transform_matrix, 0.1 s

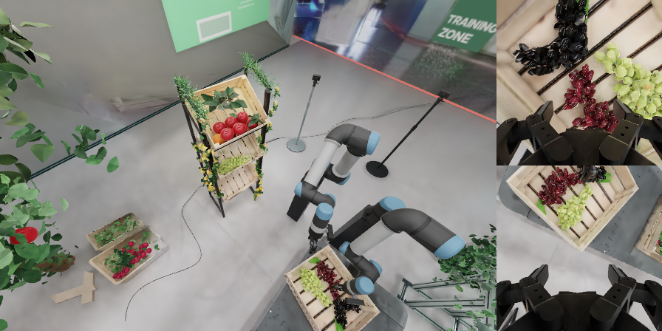R 551 -12 457, 30 17 -94, 85 41 34, 85. L 532 299 158, 2 -1 -100, 56 -83 2, 85. Camera 988 -97 1559, -45 -41 -79, -67 74 0
right matrix: -0.442 0.847 0.295 0.551 0.897 0.408 0.173 -0.012 0.026 0.341 -0.940 0.457; gripper: 0.085
left matrix: 0.830 0.558 0.019 0.532 0.558 -0.830 -0.007 0.299 0.012 0.016 -1.000 0.158; gripper: 0.085

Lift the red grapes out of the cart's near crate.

right matrix: -0.441 0.847 0.296 0.551 0.897 0.407 0.173 -0.012 0.026 0.342 -0.939 0.457
left matrix: 0.830 0.557 0.017 0.531 0.557 -0.830 -0.008 0.298 0.010 0.016 -1.000 0.153
